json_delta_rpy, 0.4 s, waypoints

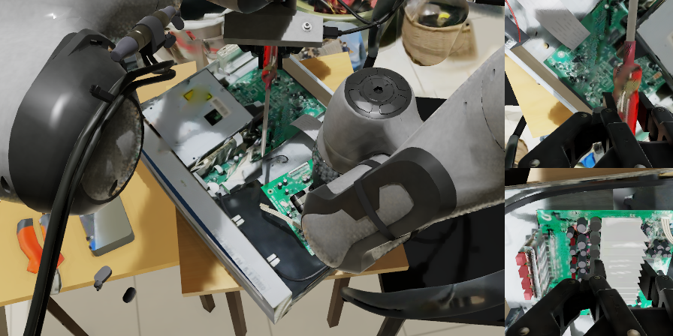R 436 -43 43, 14 10 -99, -53 85 1, 38. L 655 37 124, 3 1 -100, 7 100 2, 27. Camera -6 29 884, 51 4 -86, 1 -100 -4

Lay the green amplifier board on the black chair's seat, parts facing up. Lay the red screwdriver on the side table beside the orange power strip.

{"right": {"position": {"x": -21.2, "y": -16.6, "z": 88.4}, "rotation": {"roll": -0.5, "pitch": -0.1, "yaw": 0.0}, "grip": 0.00}, "left": {"position": {"x": 5.0, "y": 78.1, "z": 17.1}, "rotation": {"roll": -0.5, "pitch": 2.0, "yaw": 15.6}, "grip": 0.00}}
